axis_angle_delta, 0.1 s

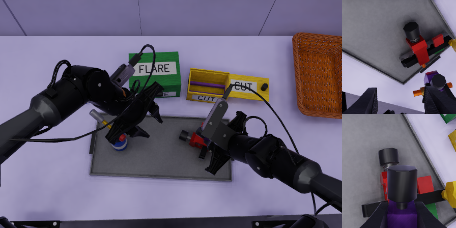R 242 -139 117, 41 33 -85, 84 -51 21, 22. L 250 16 191, -8 -47 -88, 68 -67 29, 40. Camera -4 -6 855, 39 -4 -92, -1 -100 4

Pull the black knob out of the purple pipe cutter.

right position: 0.7 0.5 1.1; rotation: 0.69 -0.71 -0.16 2.8; gripper: 0.0
left position: 0.8 -3.5 -0.3; rotation: -0.43 0.69 0.58 5.7; gripper: 4.0
